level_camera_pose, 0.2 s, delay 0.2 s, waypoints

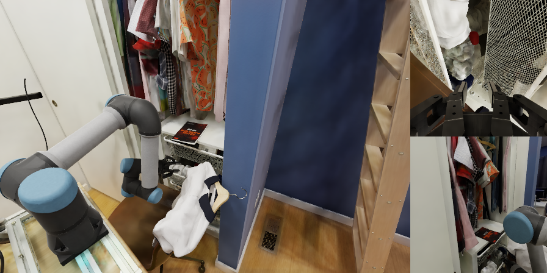R -169 783 849, 81 42 41, 21 -86 47, 32. Camera 636, -1 56 83, 100 1 0
R458696462581542541521414547032

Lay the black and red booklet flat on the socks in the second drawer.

R449667465580509560504401510033
